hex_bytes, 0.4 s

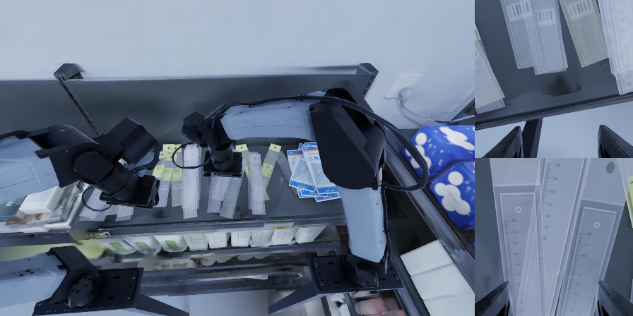R -25 520 368, 3 98 19, 100 -2 -5, 59. L -219 462 250, 2 97 24, 99 0 -11, 55. Camera 573, 2 77 64, 100 -3 0

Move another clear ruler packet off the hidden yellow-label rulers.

590C067E67A57699E6509800800800800800800712
